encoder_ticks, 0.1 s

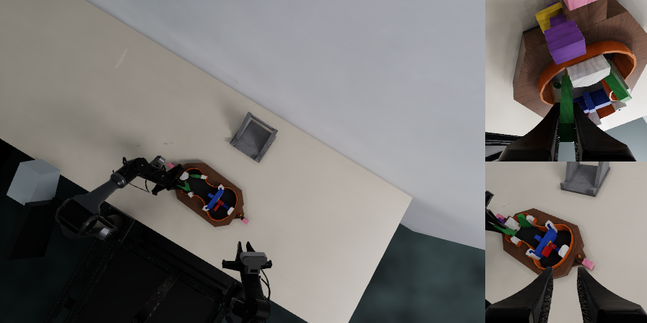R joints 6 54 -46 31 54 -26, 225 -184 245, 50 48 -72, 42 -86 -28, 24. L joints -5 101 -47 -53 51 -33, 278 143 78, 3 -60 -80, 91 -32 28, 11. Camera 399 -84 1314, 7 5 -100, 50 -86 -1
2114,2659,1530,2400,2663,1757,24,1986,3197,1509,1442,2626,1677,11

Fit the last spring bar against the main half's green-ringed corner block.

2114,2659,1530,2400,2663,1757,24,1986,3208,1509,1438,2621,1689,0
